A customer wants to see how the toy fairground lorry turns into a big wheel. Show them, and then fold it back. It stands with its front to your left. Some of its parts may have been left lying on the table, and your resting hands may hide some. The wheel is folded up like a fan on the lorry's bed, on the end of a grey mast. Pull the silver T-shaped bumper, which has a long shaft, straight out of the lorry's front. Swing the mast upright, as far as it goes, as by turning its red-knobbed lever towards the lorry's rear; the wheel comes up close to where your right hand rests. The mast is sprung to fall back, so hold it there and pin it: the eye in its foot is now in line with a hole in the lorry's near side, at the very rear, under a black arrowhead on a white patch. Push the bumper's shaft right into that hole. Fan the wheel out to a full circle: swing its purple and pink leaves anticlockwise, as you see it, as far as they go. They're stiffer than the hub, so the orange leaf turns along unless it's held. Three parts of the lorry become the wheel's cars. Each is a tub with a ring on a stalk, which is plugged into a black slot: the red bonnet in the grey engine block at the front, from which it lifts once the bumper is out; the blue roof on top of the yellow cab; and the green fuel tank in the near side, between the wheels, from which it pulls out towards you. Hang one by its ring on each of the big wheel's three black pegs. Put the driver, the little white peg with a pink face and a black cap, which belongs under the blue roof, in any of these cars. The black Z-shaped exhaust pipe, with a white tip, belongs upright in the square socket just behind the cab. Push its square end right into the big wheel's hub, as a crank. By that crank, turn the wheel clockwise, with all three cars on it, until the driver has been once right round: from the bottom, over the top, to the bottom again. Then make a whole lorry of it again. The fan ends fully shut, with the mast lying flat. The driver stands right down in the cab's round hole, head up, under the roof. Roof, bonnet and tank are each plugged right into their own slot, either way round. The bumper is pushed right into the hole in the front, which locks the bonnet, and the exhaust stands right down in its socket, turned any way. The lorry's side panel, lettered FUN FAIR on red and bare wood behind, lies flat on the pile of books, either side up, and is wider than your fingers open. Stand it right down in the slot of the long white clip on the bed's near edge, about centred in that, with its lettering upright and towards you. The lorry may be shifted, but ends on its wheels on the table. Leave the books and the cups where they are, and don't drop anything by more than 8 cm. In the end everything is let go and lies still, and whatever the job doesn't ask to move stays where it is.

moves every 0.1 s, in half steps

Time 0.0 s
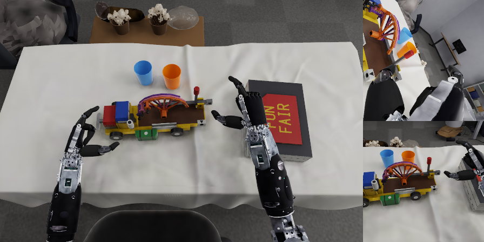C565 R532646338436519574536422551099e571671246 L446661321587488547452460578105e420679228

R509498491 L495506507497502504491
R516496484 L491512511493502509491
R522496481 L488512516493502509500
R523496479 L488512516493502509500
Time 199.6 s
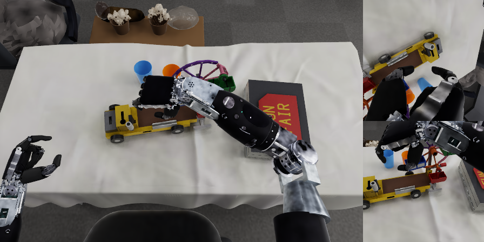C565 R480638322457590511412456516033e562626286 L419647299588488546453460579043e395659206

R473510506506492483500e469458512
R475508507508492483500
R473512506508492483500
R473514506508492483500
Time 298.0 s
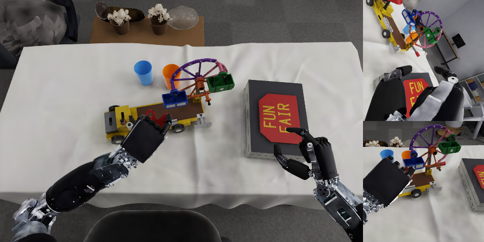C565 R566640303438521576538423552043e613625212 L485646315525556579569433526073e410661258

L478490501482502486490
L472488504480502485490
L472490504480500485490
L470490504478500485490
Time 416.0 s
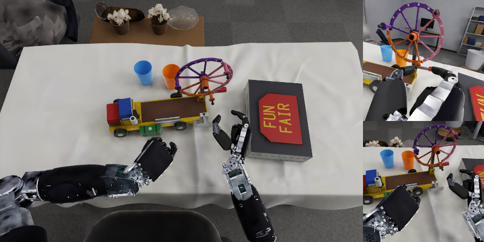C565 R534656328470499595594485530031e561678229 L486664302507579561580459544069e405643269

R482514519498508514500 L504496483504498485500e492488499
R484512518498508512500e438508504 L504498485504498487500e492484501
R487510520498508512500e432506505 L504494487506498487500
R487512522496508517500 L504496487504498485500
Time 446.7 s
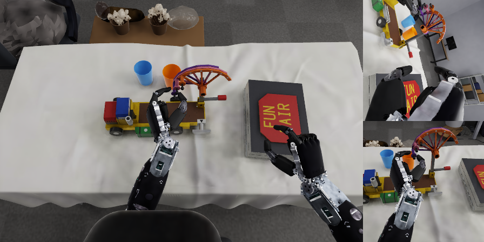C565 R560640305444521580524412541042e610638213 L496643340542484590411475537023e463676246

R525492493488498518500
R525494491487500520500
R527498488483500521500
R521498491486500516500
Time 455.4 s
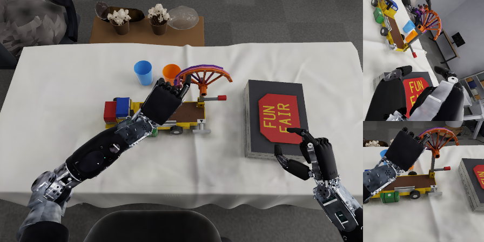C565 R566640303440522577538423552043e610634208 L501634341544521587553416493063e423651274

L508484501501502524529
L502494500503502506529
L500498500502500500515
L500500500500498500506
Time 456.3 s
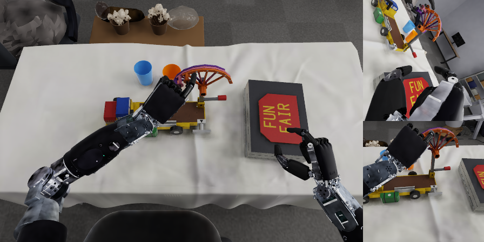C565 R566640303440522577538423552043e610634208 L502633340543523587559419493079e422648276

L500502486
L498502488
L499502490
L499500490
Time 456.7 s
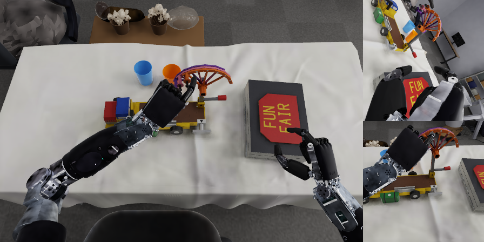C565 R566640303440522577538423552043e610634208 L502633337543523587559419493079e421648275

L499500492
L499502494
L499502492
L499502490
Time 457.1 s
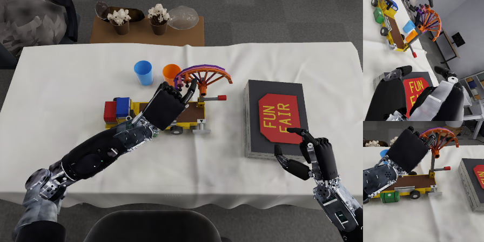C565 R566640303440522577538423552043e610634208 L502633336543523587559419493079e420649274

L499502492
L499502492
L499500492
L501500490
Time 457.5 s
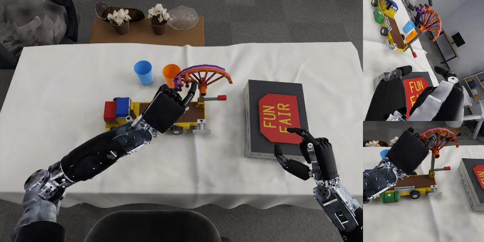C565 R566640303440522577538423552043e610634208 L502633334543523587559419493079e420649274

L501502490
L499502494
hold
hold
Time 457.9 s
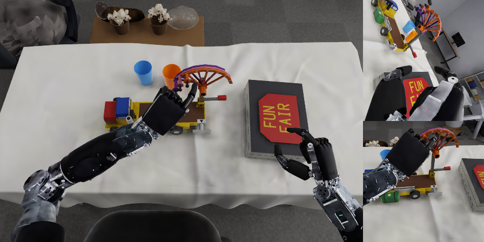C565 R566640303440522577538423552043e610634209 L502633333543523587559419493079e419649274

hold
hold
R490508503503496496500 L504506497499498506493
R481514507507492489500 L509512495498498514493
R477514509509490489500 L515512492500498516493
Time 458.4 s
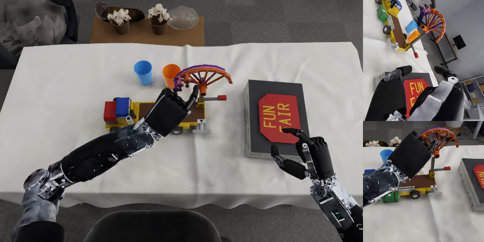C565 R564642304438523575531420551043e610635211 L503635332540527588564423495078e420648275

R477514509509490489500 L515510492500498516500
R477514509510490487500 L517506492498498518490
R477514509512488486500 L517502492499498522491
R477514511512488486500 L519500491501500522500
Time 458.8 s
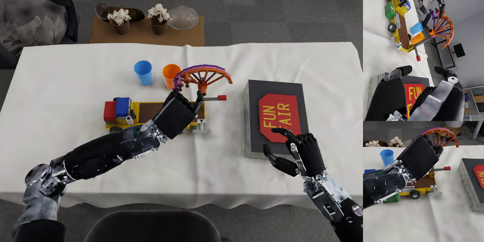C565 R559645305435525572519413547043e610637215 L506637331533534588575434497065e422645277

R485508508509492491500 L514498496502500514500
R485508506511490488500 L516500498500500518493
R481514509514486484500 L518502498498500527493
R481512509512488486500 L518498496499500522500
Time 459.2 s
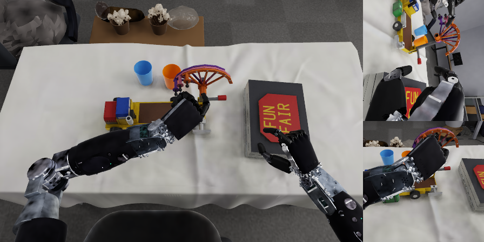C565 R556648307431526568506409540043e610639219 L509637330528539588584446498057e424641280

R481510509516486484496 L518498500499500524490
R479514511519482479500 L520502501498500533493
R485508508512490486500 L516498500501500520500
R485506508512490486500 L517498504501500522493
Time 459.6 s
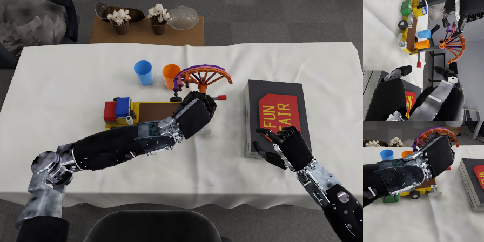C565 R552651308428528564490405530043e609640224 L512638330520544588593462498046e429636283

R481510509519482479500 L517504508498498533492
R481512511521480477500 L520502511499498534500
R483510510521482477500 L518504516499498534500e536456515
R485508508519484479500 L513506522496496533500e534458514
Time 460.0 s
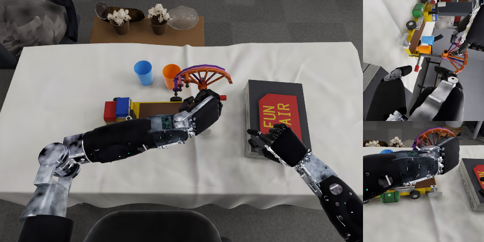C565 R549654310425531559471405513043e608641229 L515640333506549587599486501041e435630285

R485506508516484482500 L509506525498496529500
R489506508512486486500 L509508521499498522500
R489506508516486484500 L505502509500500512500
R485508508521482479500
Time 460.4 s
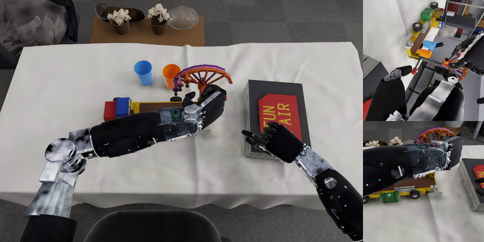C565 R547656311424535554457410498043e608641234 L516641336498550586600499503041e440626286

R485508508521480477500
R485508508521480477500
R487506508521480477500e489508524
R487506510521482477500e489508524
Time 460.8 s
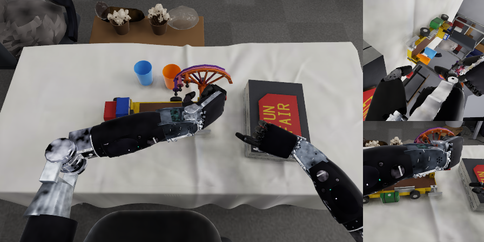C565 R545658312423542548443421478043e606641239 L516641336498550586600500502041e440626286

R487504512523482479495
R487506508521480477495
R487506508521480477500
R489506508521480477500 Le500488502
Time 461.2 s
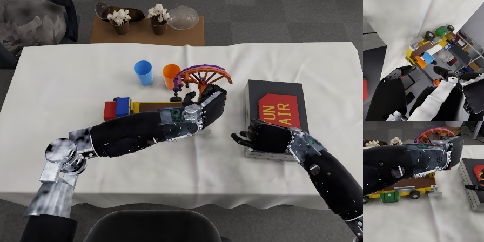C565 R542660314424548544435437457041e605640244 L516641336498551586600500502041e440626287

R489506508521482477500 Le500486502
R489506510523482477500
R489508510523480477500
R489508510521480475500
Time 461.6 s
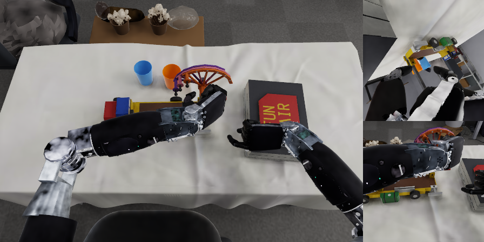C565 R540662315427554542433457439041e605636250 L516641336498550586600500502041e440625287

R489508510521482475500e500454532
R489506510523482477500e503426540
R491506509523480475500
R491508509523480473500
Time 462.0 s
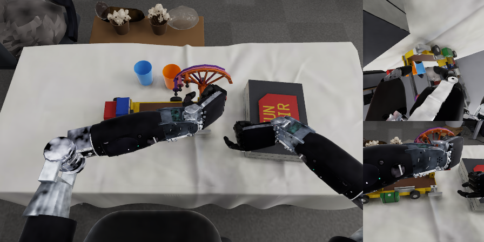C565 R538665317432561541437479425041e604626256 L516641336498550586600500502041e440624287

R487510510523480475500
R485512510521480477500e484466532
R485514512521478477500e482470533
R484514512523478475500
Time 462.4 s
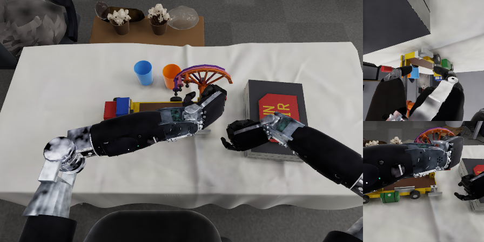C565 R536668319437566541447503415041e601620262 L516641336498550586600500502041e440624287

R479516511521480477500
R479516509518482481500 Le500488502
R483512508512486486500 Le500486502
R485512508509490491500e483482522
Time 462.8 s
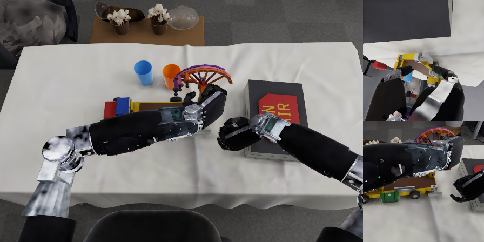C565 R533672320441569542458518411041e598619267 L516641336498550586600500502041e440623287

R485514506509490491500e481478523
R487510508509490491500
R485510506509490493500
R487510506507492493500
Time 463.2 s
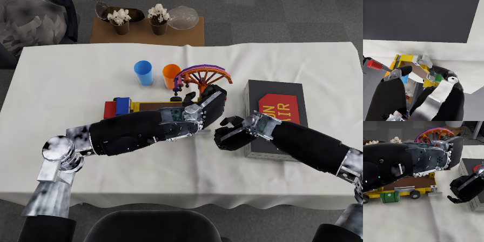C565 R531675322443571542465526410041e595617270 L516641336498550586600500502041e440623287

R488508504505494495500e484482516
R490506503503496496500e484478516
R491504505503496496500
R491506505504496497500
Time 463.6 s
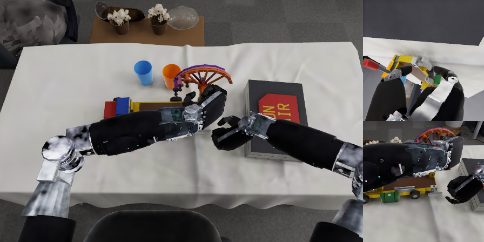C565 R530676322445572542468529410041e592614272 L516641336498550586600500502041e440623287

R490508503504496497500
R490506503504496497500
R490506503e484482514 Le500488500
R490506503502496500500e482478515 Le500486500
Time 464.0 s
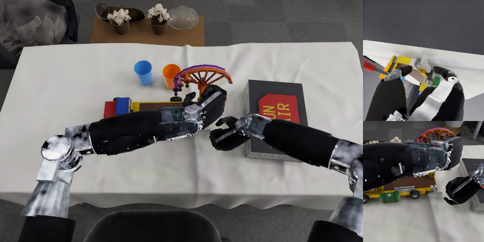C565 R529678323445572542470531409041e590614274 L516641336498551586600500502041e440622287

R493502505504494497500
R493504505504496497500
R490506503504496497500
R490506503
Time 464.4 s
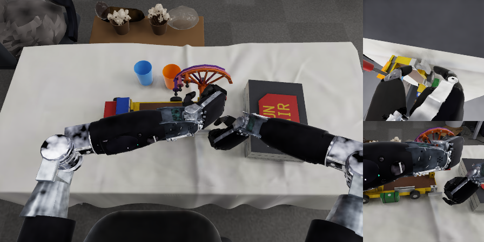C565 R528679323445572542473533409041e588613276 L516641336498550586600500502041e440621287

R490506503502496498500e484486512
R490506503502496498500e480484513
R492500503
R496500501
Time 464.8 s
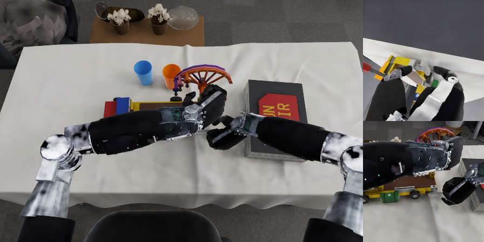C565 R527680324445572542475534409041e586611277 L516641336498550586600500502041e440621287

hold
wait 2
R491508505502498500500 L501510508
R485516508504498497500 L502518516
R489514506 L504516512
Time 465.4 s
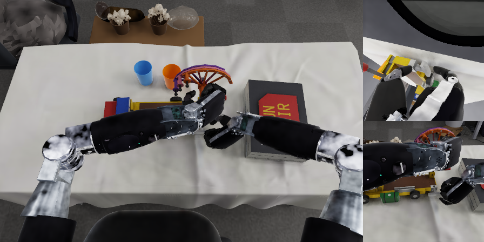C565 R525682325445572543476536410041e584612279 L516642338498550586600500502041e440622287

R491514505 L502514514
R489518508e476500513 L501514520
R489516506e478496513 L500512514
R495504505500498500462 L501506504500498500462
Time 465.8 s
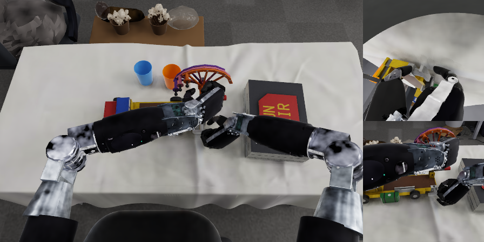C565 R523685326445572542476535409026e581612281 L516644342498550586600500503030e441622287

R498500500500500500462 L502504500500500500462
R500500500500500500494 L502502500498500500487
R500500500500500500494 L502502498498500500487
R500498500500500500493 L502502498500500500487
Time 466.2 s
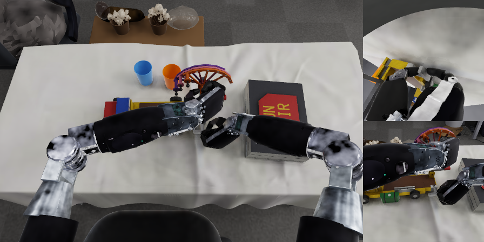C565 R523685326445572542476535409011e580612281 L517644342498550586600499503019e442622287

L504504497
L506502499
L504502499
hold
R501500490
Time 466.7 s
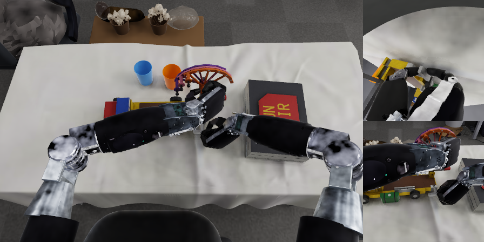C565 R523685326445572542477535409011e581612281 L517644342498550587600499503019e442622287

R501500478
R502500471
R502500471e505482495
R502500471e504482497
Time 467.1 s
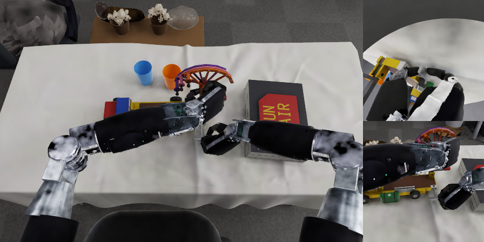C565 R523685320445572542476535409011e582610280 L517644342498550587600499503019e442622287

R502500471
R502502473
R503502475
R503502477
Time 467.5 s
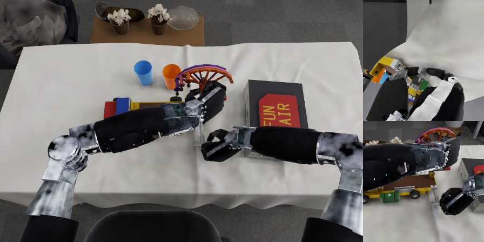C565 R523684315445572542477535409011e584609278 L517644342498550587600499503019e442622287

R501500480
R502500482
R502502484
R502502484
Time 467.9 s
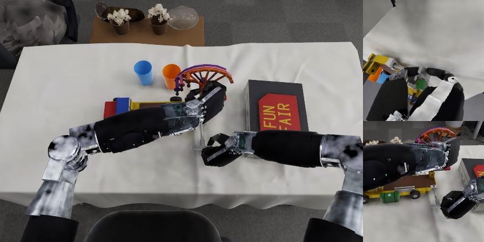C565 R523684312445572542477535409011e585608277 L517644342498550587600499503019e442622287

R502502486
R502502488
R502502488
R503502490
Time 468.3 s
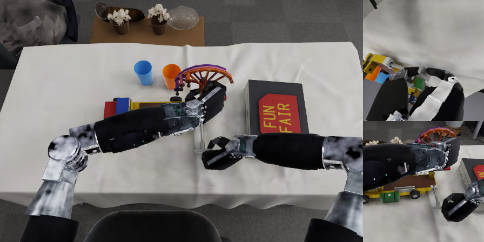C565 R523684309445572542477535409011e586608277 L517644342498550587600499503019e442622287

R503502492
R501502492
R503502490
R503502490
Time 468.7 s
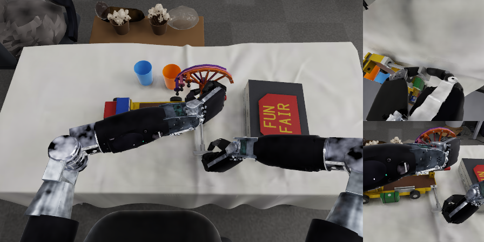C565 R523684308445572542477535409011e587607276 L517644342498550587600499503019e442622287

R503502490
R502502488
R502504488
R503504490
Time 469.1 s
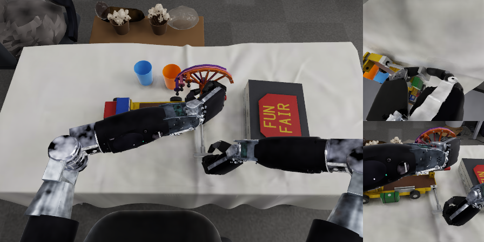C565 R523684306445572542476535409011e588607276 L517644342498550587600499503019e442622287

R503504490
R501502492
R501502494
R502502498
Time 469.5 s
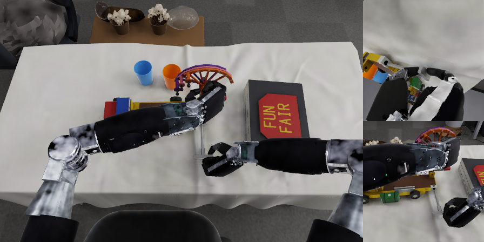C565 R523684305445572542477535409011e588607276 L517644342498550587600499503019e442622287

hold
hold
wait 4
L488504498
L477506497
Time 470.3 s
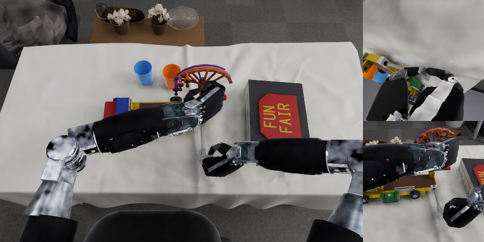C565 R523685304445572542477535409011e588607276 L516644342498550587600499503019e441623287

L471508496
L471508496
L479508497498500502490
L481510496
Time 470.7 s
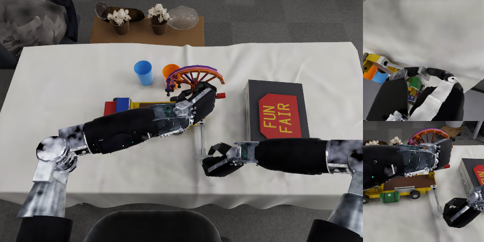C565 R524685304445572542477535409011e588607276 L511645341497550587600500503019e436623286

L477512497
L473514496
L473514496
L475514497
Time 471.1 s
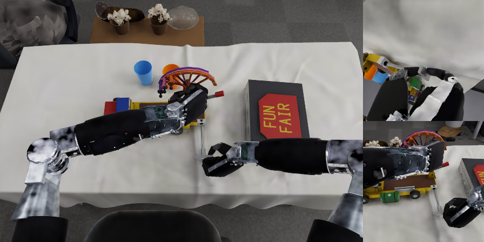C565 R524685304445572542477535409011e588607276 L505647341497550587600500504019e431623286

L477516497
L477518497
L477520495
L475520495
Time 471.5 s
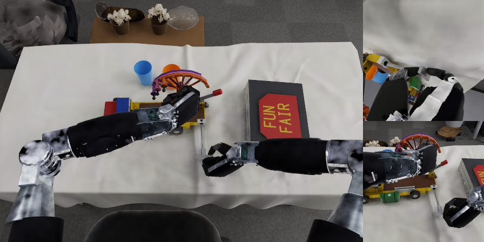C565 R524685304445572542477535409011e588607276 L500650341497550587600500504019e427624284

L479518497
L481520496
L481522496
L481524496
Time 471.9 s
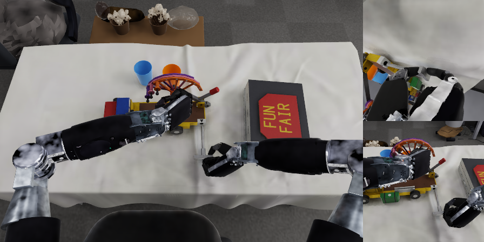C565 R524685304445572542477535409011e588607276 L496654341496550586600500504019e423626283

L483522496
L485520496
L487520496
L488522498
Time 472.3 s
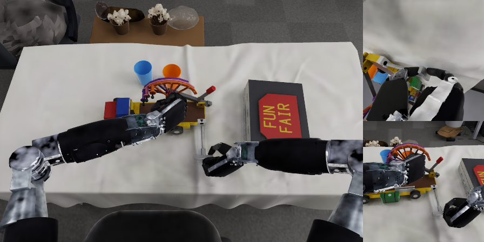C565 R524685304445572542477535409011e588607276 L492658341496550586600500504019e420627282

L488524498
L487524496
L490520497e492498497
L492520497e494498499
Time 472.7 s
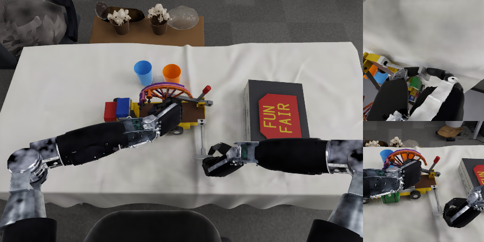C565 R524685304445572542477535409011e588607276 L489664340497551586600500504019e419629281

L494518499
L494518499
L494518499
L496516499
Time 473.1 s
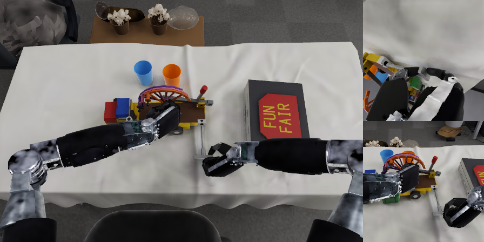C565 R524685304445572542477535409011e588607276 L488668340497551586600500503019e418630281

L496514501
L496512501
L498506500
L498506500
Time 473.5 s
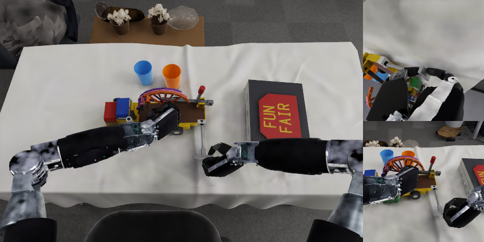C565 R524685304445572542477535409011e588607276 L487670340497551586600500503019e418631280

L498508500
L498508500
L498508500
L498508500
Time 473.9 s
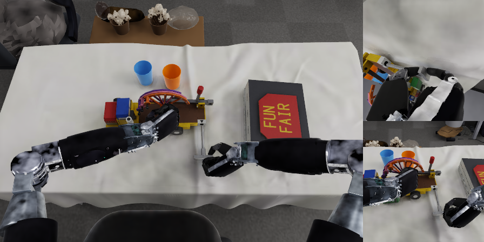C565 R524685304445572542477535409011e588607276 L487672340497551586600500503019e418632280

L498508500
L498506500
L498506500
L498506502
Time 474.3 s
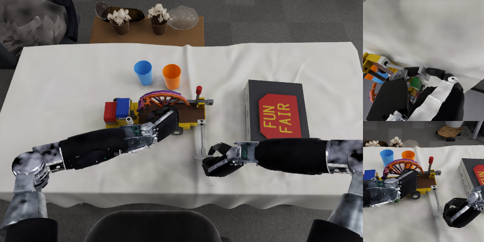C565 R524685304445572542477535409011e588607276 L487674340497551586600500503019e418633280

L498508502
L498508500
L498508500
L498508500
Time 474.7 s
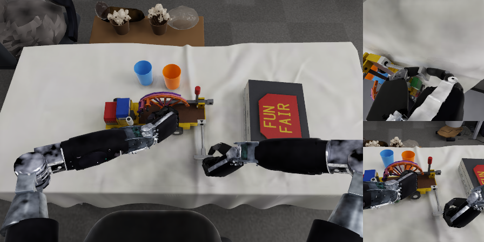C565 R524685304445572542477535409011e588607276 L487675340497551586600500503019e419633280

L498504502
hold
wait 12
R496490497500508500494 L498502500498500500526
R489478495500518500494 L498502500498500500526
